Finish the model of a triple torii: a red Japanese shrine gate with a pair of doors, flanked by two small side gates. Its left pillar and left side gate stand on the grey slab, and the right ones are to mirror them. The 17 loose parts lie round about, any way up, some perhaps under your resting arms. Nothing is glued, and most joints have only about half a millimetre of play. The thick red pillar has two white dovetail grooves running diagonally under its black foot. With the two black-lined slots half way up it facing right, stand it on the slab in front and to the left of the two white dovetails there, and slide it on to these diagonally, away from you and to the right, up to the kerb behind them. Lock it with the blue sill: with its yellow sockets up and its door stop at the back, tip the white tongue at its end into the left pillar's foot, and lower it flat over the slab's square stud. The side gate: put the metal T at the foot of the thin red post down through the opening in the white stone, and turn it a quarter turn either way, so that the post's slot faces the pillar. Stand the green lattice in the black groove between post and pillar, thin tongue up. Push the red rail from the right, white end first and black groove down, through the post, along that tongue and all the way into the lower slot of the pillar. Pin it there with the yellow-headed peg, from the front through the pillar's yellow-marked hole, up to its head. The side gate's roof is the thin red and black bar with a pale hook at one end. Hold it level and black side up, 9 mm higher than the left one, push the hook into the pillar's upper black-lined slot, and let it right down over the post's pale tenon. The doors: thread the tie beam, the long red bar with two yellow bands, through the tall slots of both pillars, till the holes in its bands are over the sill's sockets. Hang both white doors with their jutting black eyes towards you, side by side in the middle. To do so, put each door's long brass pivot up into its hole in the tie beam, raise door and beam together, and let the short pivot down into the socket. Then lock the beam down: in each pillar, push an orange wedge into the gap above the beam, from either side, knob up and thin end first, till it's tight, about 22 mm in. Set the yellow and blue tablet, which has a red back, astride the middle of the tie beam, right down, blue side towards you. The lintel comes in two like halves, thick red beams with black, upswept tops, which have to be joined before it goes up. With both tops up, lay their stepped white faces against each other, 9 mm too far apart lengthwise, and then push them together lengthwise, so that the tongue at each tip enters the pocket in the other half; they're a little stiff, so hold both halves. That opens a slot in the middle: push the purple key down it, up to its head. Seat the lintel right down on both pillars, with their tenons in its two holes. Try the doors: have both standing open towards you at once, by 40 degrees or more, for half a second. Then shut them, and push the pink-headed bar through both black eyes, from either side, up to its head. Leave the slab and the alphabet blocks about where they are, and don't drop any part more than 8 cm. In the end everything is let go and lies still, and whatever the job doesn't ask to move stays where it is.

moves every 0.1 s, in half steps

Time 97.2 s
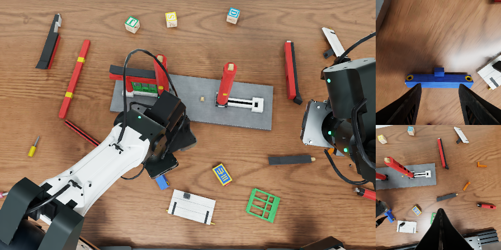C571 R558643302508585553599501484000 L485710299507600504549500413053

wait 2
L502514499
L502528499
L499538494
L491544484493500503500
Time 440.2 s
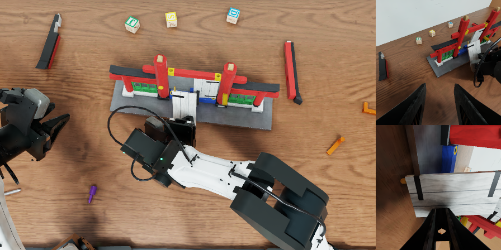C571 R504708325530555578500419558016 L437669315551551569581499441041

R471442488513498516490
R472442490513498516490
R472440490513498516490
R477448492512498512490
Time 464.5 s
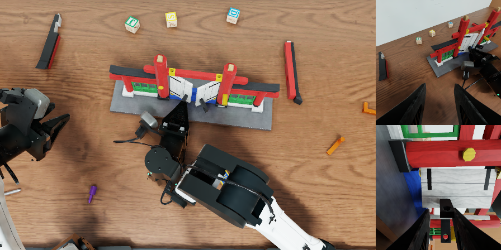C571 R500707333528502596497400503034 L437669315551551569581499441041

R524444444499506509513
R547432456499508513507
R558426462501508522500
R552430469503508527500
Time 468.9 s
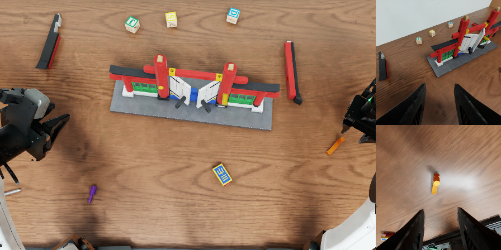C571 R601703312492598483581496442044 L437669315551551569581499441041

R507504517498524512500
R506502515499520509500
R506500515499516507500
R507504517499516507500
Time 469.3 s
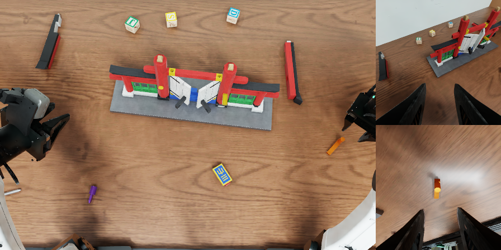C571 R602705313487598482576498435044 L437669315551551569581499441041

R506506513498516505500
R506506513498516505500
R508506514498516505500
R507502512498512505500
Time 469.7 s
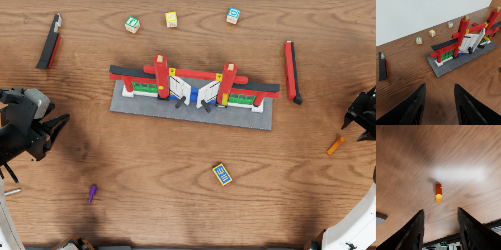C571 R603708315484597481572499431044 L437669315551551569581499441041

R505498507500510504500
R502494506501508502500
R502492506501506502500
R502492506
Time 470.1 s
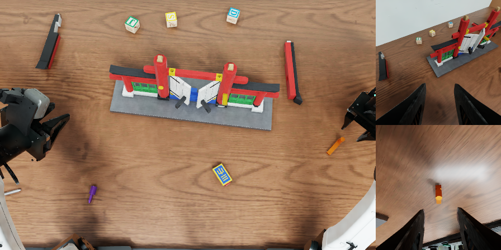C571 R603708315483597481571499430044 L437669315551551569581499441041

R502492506
R502494506
hold
hold
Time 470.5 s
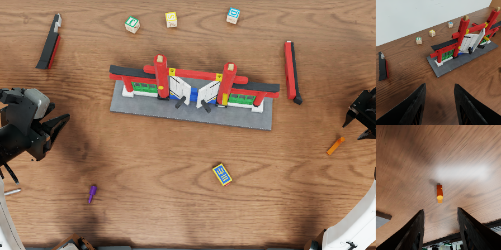C571 R603707316482597482570500428044 L437669315551551569581499441041

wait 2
R496514500
R491528499
R489538494
R483544486
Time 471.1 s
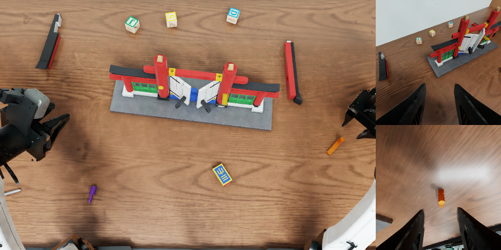C571 R604709317483597484569500428044 L437669315551551569581499441041

R481542482
R484534483
R485530485
R485528485
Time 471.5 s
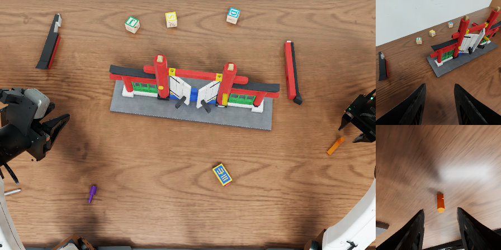C571 R603713316482597484568500427044 L437669315551551569581499441041

R485530485
R485526485
R486524487
R486524487
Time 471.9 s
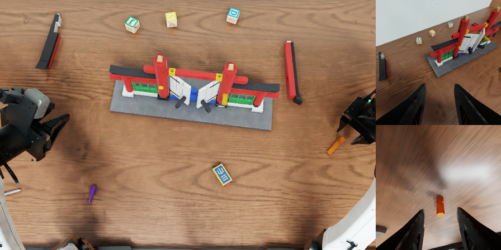C571 R603715315482597484568500427044 L437669315551551569581499441041

R486522487
R484518487
R486516488
R486514488
R485514489
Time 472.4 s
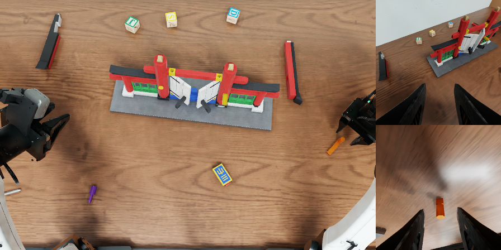C571 R603716315482597483568500427044 L437669315551551569581499441041

R486514488
R488510492
R492506497
R495502498
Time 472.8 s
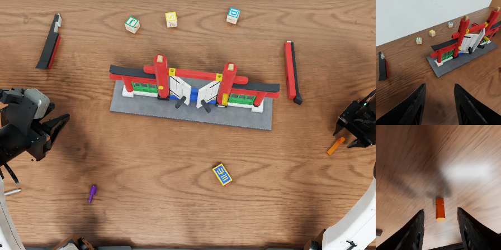C571 R601718314481597482569499427044 L437669315551551569581499441041

hold
hold
hold
hold
R500500500502500499465
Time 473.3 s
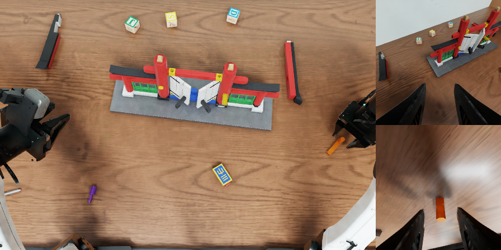C571 R601718313481596481569499428035 L437669315551551569581499441041

R501500502502500499465
R500498500500500500484
R501496502
R502496504
R502496504
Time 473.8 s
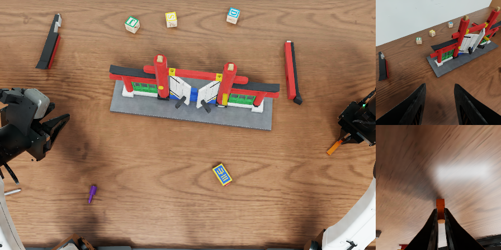C571 R601718313481596482569499428011 L437669315551551569581499441041

R502496504502500499489
R502498504502500499489
R502496504502500499490
R502496504502500499490
R502498504502500499490
R502498504
R502496504
R501496502
R502498504
R502498504
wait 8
R500480500
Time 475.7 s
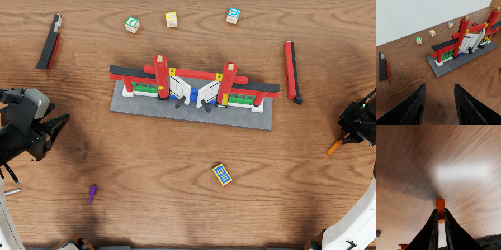C571 R601718313481597482569500428010 L437669315551551569581499441041

R497464497498500501490
R486434502500506500490
R474410511502512499490
R447396529506524498490
